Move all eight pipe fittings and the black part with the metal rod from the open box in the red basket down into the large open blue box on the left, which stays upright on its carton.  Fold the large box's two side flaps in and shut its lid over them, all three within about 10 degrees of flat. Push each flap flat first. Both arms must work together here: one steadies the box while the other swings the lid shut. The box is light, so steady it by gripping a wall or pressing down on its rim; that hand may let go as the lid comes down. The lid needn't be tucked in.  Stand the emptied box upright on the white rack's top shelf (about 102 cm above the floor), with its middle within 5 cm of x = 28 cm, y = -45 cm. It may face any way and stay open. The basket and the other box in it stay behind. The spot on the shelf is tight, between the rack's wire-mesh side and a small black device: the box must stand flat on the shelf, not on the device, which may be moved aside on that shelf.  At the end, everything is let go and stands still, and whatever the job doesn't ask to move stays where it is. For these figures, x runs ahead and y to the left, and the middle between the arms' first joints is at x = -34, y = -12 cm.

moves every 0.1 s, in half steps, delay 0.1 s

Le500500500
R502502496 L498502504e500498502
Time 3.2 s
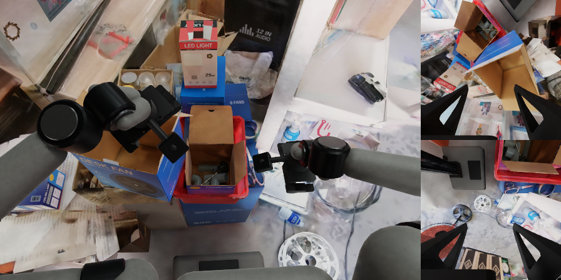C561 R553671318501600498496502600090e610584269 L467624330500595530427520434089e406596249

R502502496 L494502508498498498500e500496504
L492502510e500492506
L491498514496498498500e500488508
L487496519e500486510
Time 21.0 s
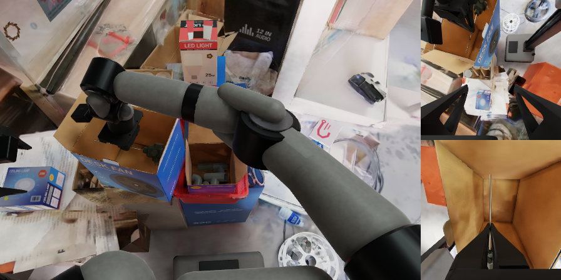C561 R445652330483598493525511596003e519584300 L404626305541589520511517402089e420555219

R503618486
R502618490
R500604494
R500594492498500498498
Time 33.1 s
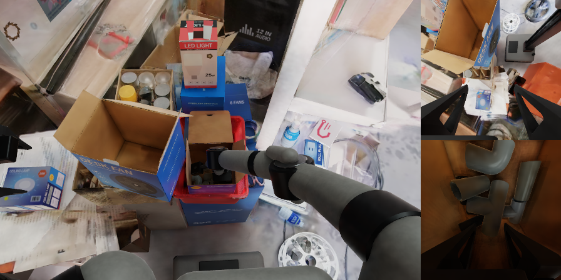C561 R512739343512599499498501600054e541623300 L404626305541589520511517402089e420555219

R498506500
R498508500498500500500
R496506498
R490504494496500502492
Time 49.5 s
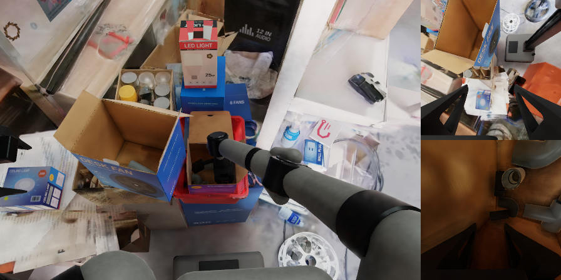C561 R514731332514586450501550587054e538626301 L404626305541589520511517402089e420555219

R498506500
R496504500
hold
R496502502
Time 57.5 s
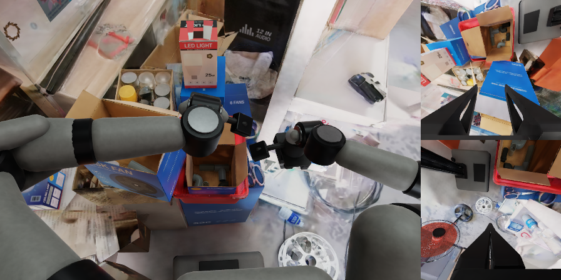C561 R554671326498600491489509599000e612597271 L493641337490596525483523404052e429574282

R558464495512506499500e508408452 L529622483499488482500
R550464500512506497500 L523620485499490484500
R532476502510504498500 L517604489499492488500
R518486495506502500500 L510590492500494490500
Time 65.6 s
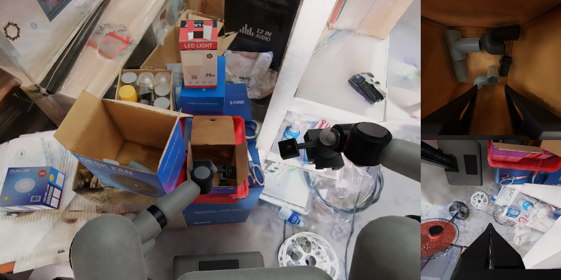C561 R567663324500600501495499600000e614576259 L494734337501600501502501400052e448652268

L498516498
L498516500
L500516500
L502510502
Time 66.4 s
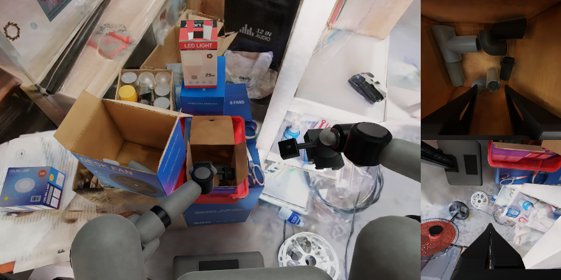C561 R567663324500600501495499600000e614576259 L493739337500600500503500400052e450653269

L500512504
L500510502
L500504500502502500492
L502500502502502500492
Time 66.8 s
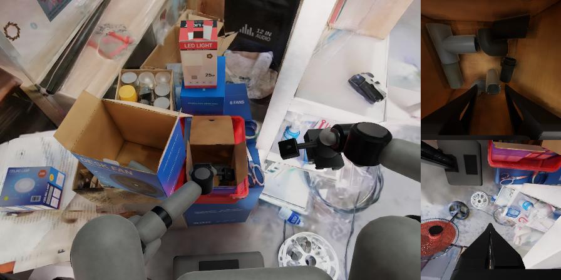C561 R567663324500600501495499600000e614576259 L493741337500600500503500400051e451654269

L500498504502502500485
L500498504502500500485
L500498504502500500485
L500500502502500500485
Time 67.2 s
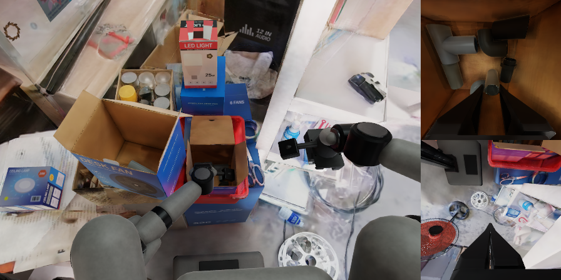C561 R567663324500600501495499600000e614576259 L493741337500600500503500400029e451654269

L498500502502500500485
L498500502502500502485
L500500502500500502492
L498500502500500500492
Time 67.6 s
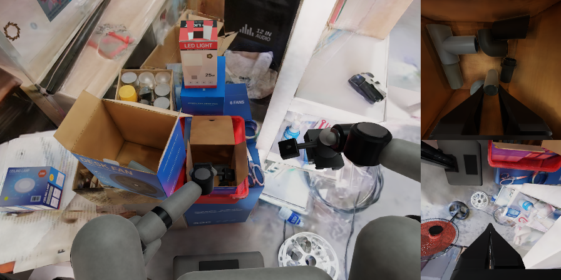C561 R567663324500600501495499600000e614576259 L493741337500600500503500400027e451654269

L500498502500500500492
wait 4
L498486500
L496472502
L492454510506502502490
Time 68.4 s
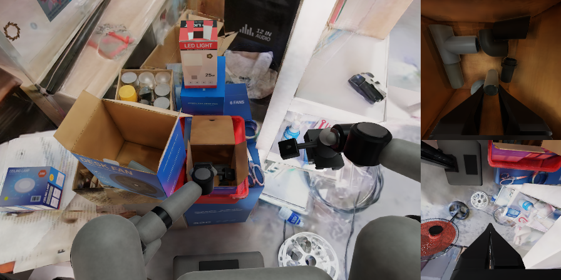C561 R567663324500600501495499600000e614576259 L493740337500600501503501400027e451653269

L485448513510504506490
L483442517512504511490
L479438523513504513490
L487426519511502515490
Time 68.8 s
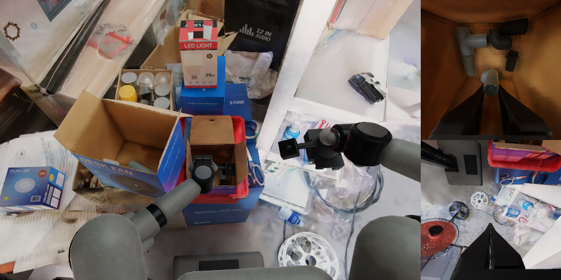C561 R567663324500600501495499600000e614576259 L492729341496600509500509400026e446650270

L491420512507500514490
L500416508505500512490
L496412510507498512490
L496406504507498512490
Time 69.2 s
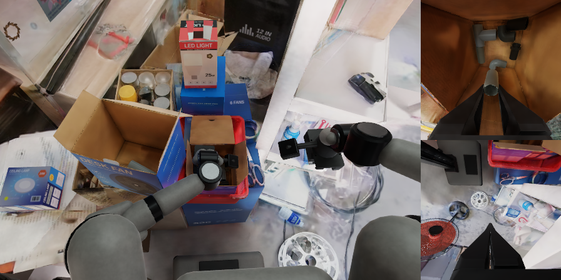C561 R567663324500600501495499600000e614576259 L492713343487598515499515401026e442644275

L500398502509500512490
L500388500508500506490e473408553
L498382500e472394551
L496374502504498498490
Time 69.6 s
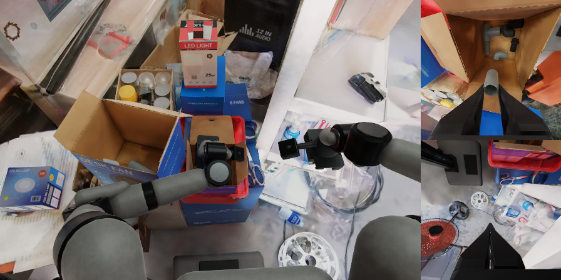C561 R567663324500600501495499600000e614576259 L493693342482596520498520402026e439631283

L500376500506498494490
L505384488504502492490
L501388486504500494490
L497384488506500494490
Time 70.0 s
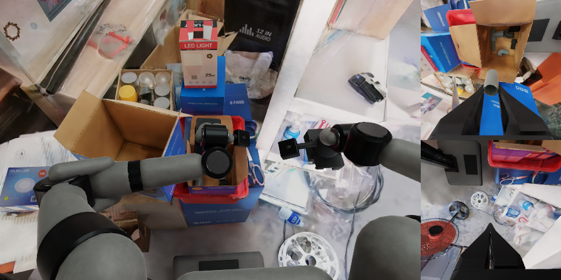C561 R567663324500600501495499600000e614576259 L495668342487596524499525403026e434612288

L497384488506502494490
L491388486504500494490
L489388485504498492490
L481388485502500492490
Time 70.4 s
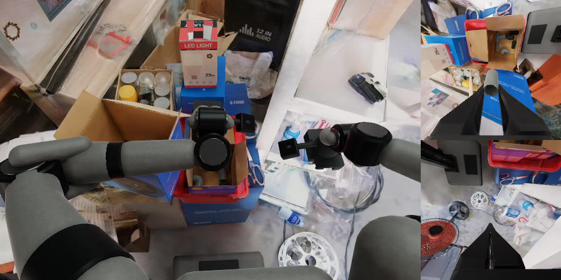C561 R567663324500600501495499600000e614576259 L495645340492595529499529404026e430594288

L473392485500502494490
L453402484
L443410483496502500490
L417432486490504506490
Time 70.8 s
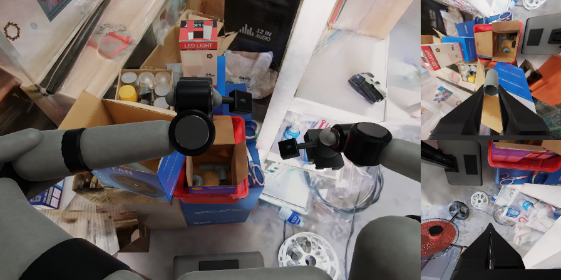C561 R567663324500600501495499600000e614576259 L490623338497595531499531405026e423581280

L398454487484506509490
L384494489479506513490
L382524492479508517490
L390554495477508517490e479474433
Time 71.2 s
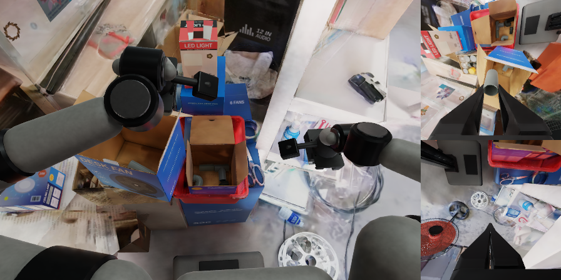C561 R567663324500600501495499600000e614576259 L471614337492597524490524403026e414574266

L394560501481508517490e491470443
L399560509487506515490
L409564514491506516490
L416590508489504514490
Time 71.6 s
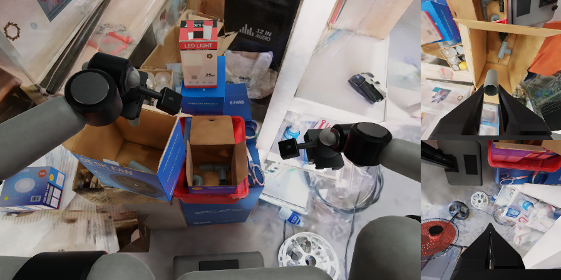C561 R567663324500600501495499600000e614576259 L452625339482597515481512402026e411572257

L422598506489504512490e498510496
L430600509492504510490e500514504
L437594513494504508490
L457594518498506504490
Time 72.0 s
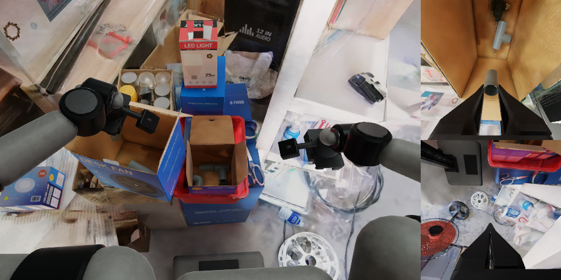C561 R567663324500600501495499600000e614576259 L436644341474596509478504403026e410576256

L462614508494504502490
L476624501494504500490
L486620503498502498490
L498606500
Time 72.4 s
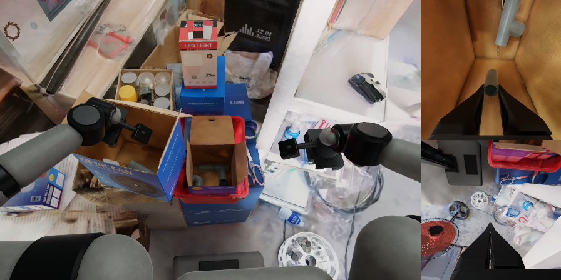C561 R567663324500600501495499600000e614576259 L428665345473596510475503403026e410585260

L500594498
L502574498500502500490
L500560500
L498546498500500500490
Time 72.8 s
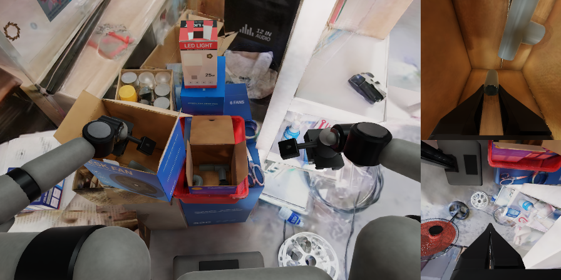C561 R567663324500600501495499600000e614576259 L428681345474596511474504404026e410594264

L494536502502498502490
L496518500502498502514
L498510496500500500512
L500504496498500500509
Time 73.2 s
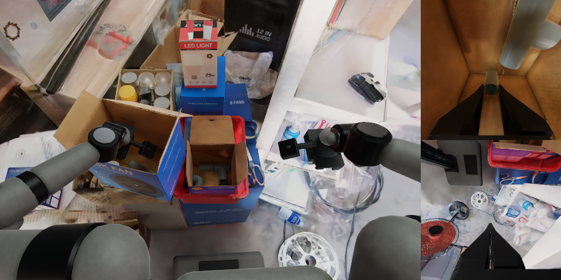C561 R567663324500600501495499600000e614576259 L427686346473595512474505403033e411597265

L498504496
L498504496
L498504496
hold
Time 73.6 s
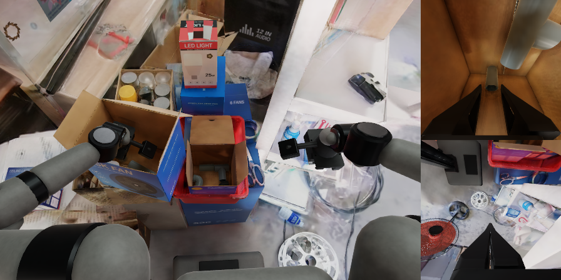C561 R567663324500600501495499600000e614576259 L427687346473595512474505403037e411597265

hold
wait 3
L496470502502500500500
L492440508
L490404510504500502500
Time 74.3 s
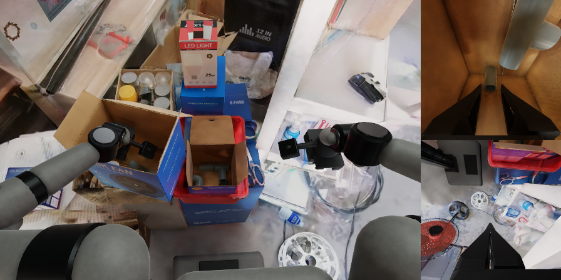C561 R567663324500600501495499600000e614576259 L427685345473596511474504403037e411596264

L487384511506500504500
L512380501508498498500
L529382489510498494500
L549386486512496491540
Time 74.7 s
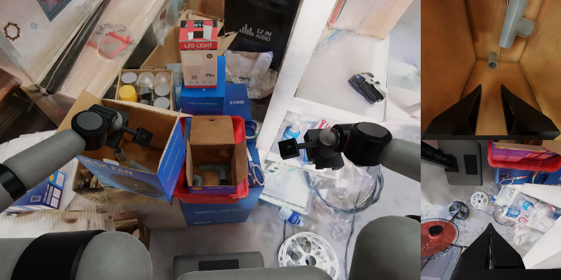C561 R567663324500600501495499600000e614576259 L429665345474596514474507404037e409585260

L555388487512496491540
L569394489512496491528
L575396490512496493508
L584402492512496493500
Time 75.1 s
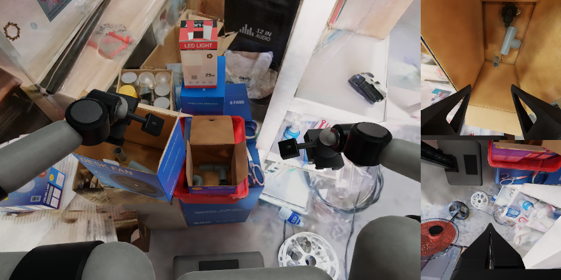C561 R567663324500600501495499600000e614576259 L442645342480596520477515404077e410576256

L590406492510496492500
L604416493508498492500
L610422495508498494500e534468546
L620440498508496494500e549466564
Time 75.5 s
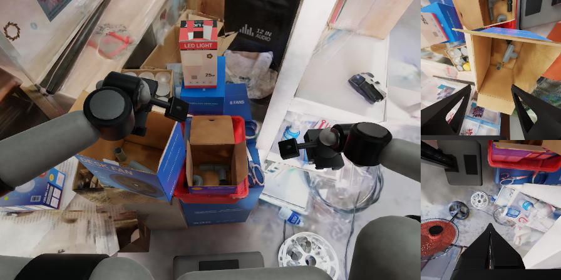C561 R567663324500600501495499600000e614576259 L460628340484596524482521404078e413572260

L622450500508494496500
L620496502504494498500
L614542497500494498500
L588586494496494496500
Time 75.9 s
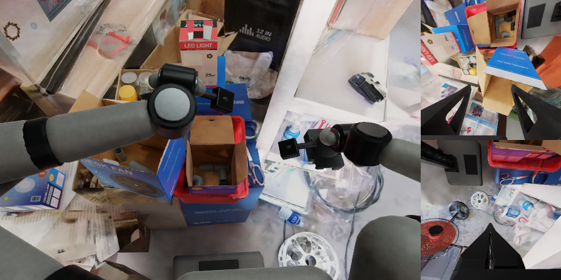C561 R567663324500600501495499600000e614576259 L482624340485595526488525404078e424569274

L566602495498494494500e551548566
L540618498500492496500e536566552
L528622495500494496500
L522616499502496496500
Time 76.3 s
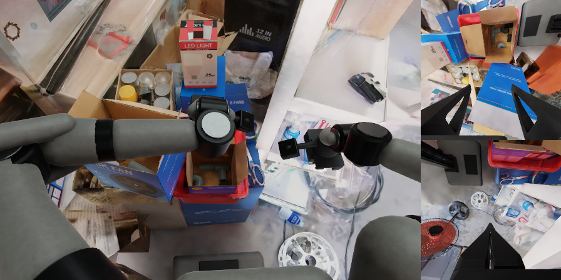C561 R567663324500600501495499600000e614576259 L493646338486596523494523403078e433580287

L512620497
L506604500504498498500
L506588500
L502566504504498498500
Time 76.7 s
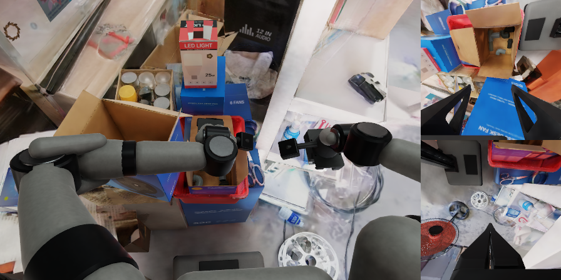C561 R567663324500600501495499600000e614576259 L496668338487596524495523403078e435597291

L500552508
L500536510506500500500
L499526512508500500500
L502512510
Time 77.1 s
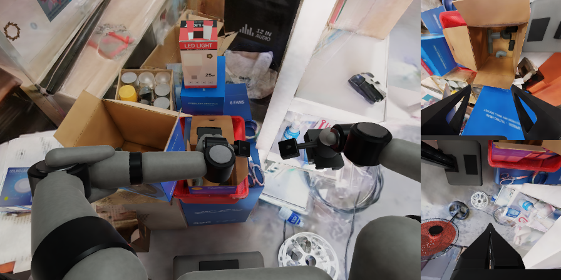C561 R567663324500600501495499600000e614576259 L495678339487596526497525403078e436605291

L502504506
L502496506
L500496506
L500496506
L500496506
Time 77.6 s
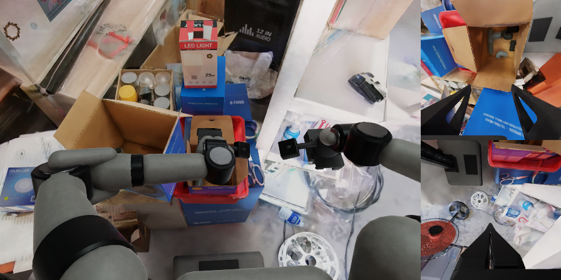C561 R567663324500600501495499600000e614576259 L495680339487596526497526404078e436607291

L500498504
hold
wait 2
Le494526492
Le491552480
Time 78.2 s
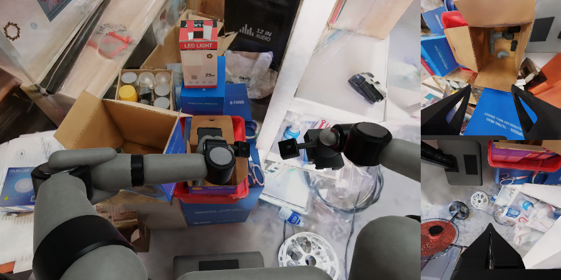C561 R567663324500600501495499600000e614576259 L495679341487595529496528404078e436608290

L500506490e493548482
L497510486492500500500
L499506488494500500500
L501506488494498500500
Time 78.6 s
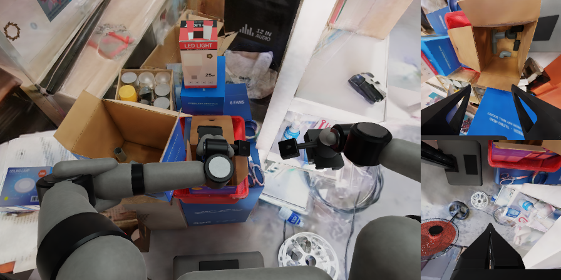C561 R567663324500600501495499600000e614576259 L496679341487594530495529405078e435614289

L500506490
L500504492
L500504494
hold
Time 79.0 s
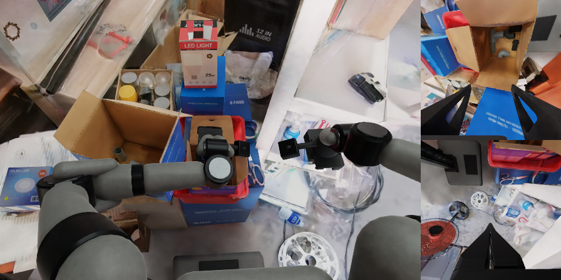C561 R567663324500600501495499600000e614576259 L495679340486595528495528404078e435614288

hold
hold
hold
L498528492500496494500
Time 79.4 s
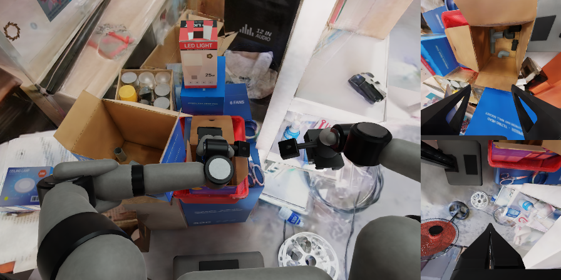C561 R567663324500600501495499600000e614576259 L495679340486595528496528404078e435615288

L497558484501490488500
L495550484498492492500
L492552492502494494500
L491556512510492492500
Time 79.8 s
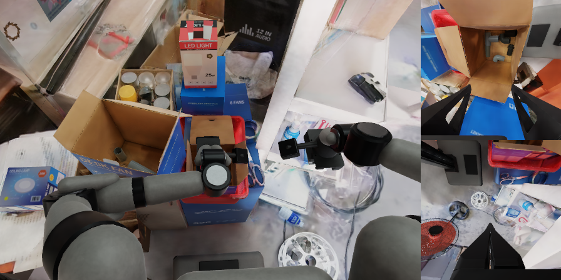C561 R567663324500600501495499600000e614576259 L496687338491596527502527404078e434624283

L492556502506494494500
L488568493500496498500
L490566510504496498500
L487560511504494498500
